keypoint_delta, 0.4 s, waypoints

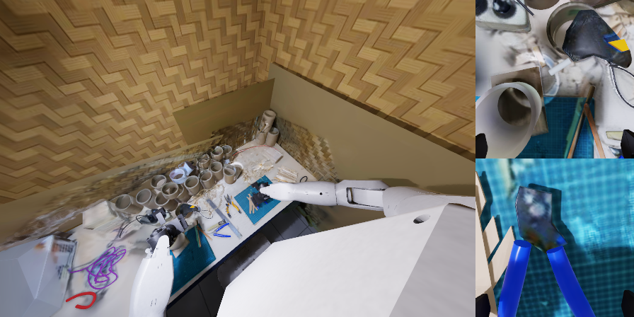R 152 922 289, -1 100 5, 88 -1 47, 86. L -312 716 95, -24 91 34, 81 0 58, 89. Base. Head -35 56. Camera 944, 0 82 57, 100 0 0

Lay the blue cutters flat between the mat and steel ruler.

R504504499511499504489500493 L500500500500500500500500500 B500500500 E500500
